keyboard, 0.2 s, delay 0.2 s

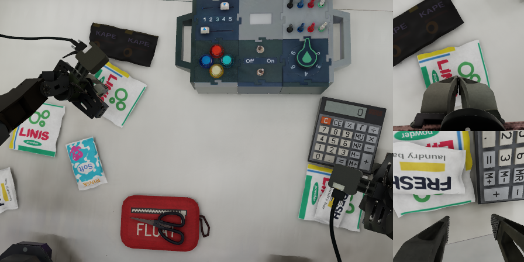R 281 780 -46, 5 99 9, 33 -10 94, 46. L -329 787 183, 22 95 20, 68 0 -73, 0. Camera 860, -13 99 10, 99 13 0

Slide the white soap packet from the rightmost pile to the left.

R> a4 f1 s12 k1 e1 j1 L> d2 f4 s2
